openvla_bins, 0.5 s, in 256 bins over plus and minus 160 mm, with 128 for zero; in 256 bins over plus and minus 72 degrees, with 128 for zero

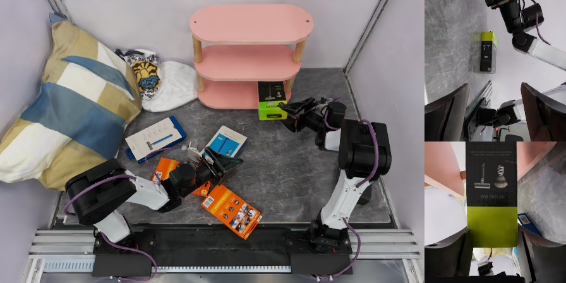R 256 -109 1024, -63 -52 58, 11 68 73, 50. L 74 77 889, 78 -47 41, 16 -48 -86, 67. Camera 944, -3 -51 -86

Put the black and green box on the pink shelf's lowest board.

114 107 163 133 127 129 29 128 128 128 128 128 128 200
